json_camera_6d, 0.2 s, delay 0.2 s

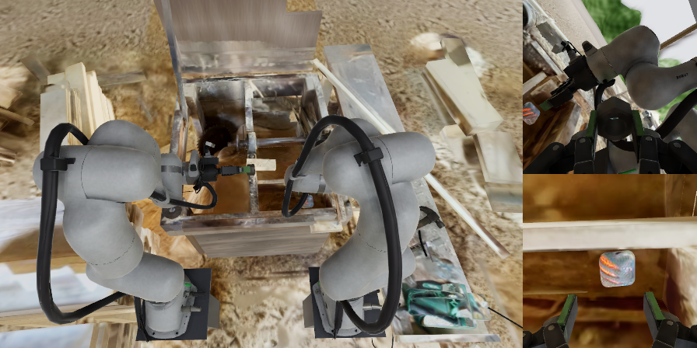R 204 80 1244, -4 51 86, 100 -3 6, 74. L -52 -16 1044, 100 -6 3, 3 0 -100, 38. Camera 1224, -1 -50 -86
{"right": {"position": [0.204, 0.080, 1.244], "rotation": [-0.053, -0.860, 0.507, 0.998, -0.028, 0.058], "gripper": 0.074}, "left": {"position": [-0.052, -0.016, 1.044], "rotation": [-0.063, -0.998, -0.001, 0.027, 0.000, -1.000], "gripper": 0.038}}

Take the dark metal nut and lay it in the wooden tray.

{"right": {"position": [0.173, 0.058, 1.201], "rotation": [0.005, -0.814, 0.581, 0.959, 0.169, 0.229], "gripper": 0.062}, "left": {"position": [-0.052, -0.016, 1.044], "rotation": [-0.062, -0.998, -0.001, 0.027, 0.000, -1.000], "gripper": 0.000}}
